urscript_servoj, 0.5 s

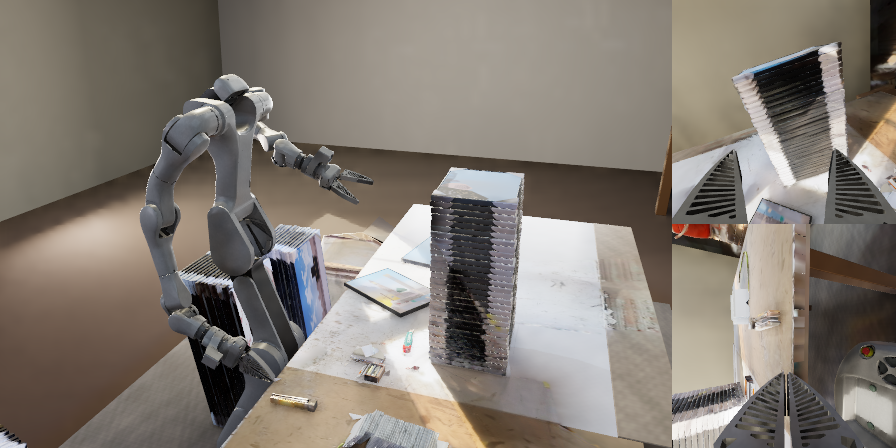R joints -122 4 13 -58 80 -8 45, 232 -264 17, 90 -1 -44, -44 0 -90, 2. L joints 168 44 -23 -167 -25 19 34, 364 254 485, 94 -1 -35, -12 -95 -29, 119. Camera 967 -1663 1095, -32 88 -34, 94 35 0
servoj([-2.1219, 0.0669, 0.2300, -1.0081, 1.3954, -0.1466, 0.7822]) # right
rq_move(250) # right
servoj([2.9302, 0.7763, -0.4071, -2.9066, -0.4425, 0.3389, 0.5931]) # left
rq_move(3) # left

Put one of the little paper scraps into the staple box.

servoj([-2.2682, 0.0998, 0.1829, -1.5520, 1.3922, -0.2192, 0.2699]) # right
rq_move(255) # right
